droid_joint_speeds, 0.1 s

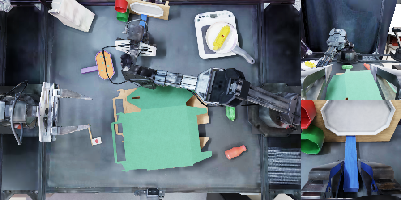R joints -13 57 -35 -62 77 109, 310 45 18, 84 -17 -51, -19 -98 0, 22. L joints 0 -56 70 0 -15 -2, -5 174 285, -2 -100 0, -100 2 4, 62. Camera 2 4 852, 4 1 -100, 0 -100 -1

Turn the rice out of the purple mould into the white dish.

[0.00, 0.00, 0.00, 0.00, 0.00, 0.00, 1.00, 0.00, 0.00, 0.00, 0.00, 0.00, 0.00, 0.00]
